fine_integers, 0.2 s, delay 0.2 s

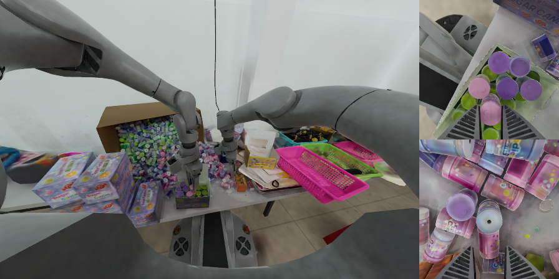R 308 -139 39, -6 -20 -98, 96 -30 0, 40. L 145 99 112, -1 0 -100, 78 63 -1, 27. Base. Camera -241 24 603, 86 -1 -50, -1 -100 0
30841,-13892,3895,24174,17828,-2611,3997,14518,9918,11226,-13546,-28237,146,2726,0,0,0

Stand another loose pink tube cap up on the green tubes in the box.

31014,-13937,3186,24148,17810,-2577,4062,14463,9955,10494,-13559,-28229,130,2421,0,0,-1
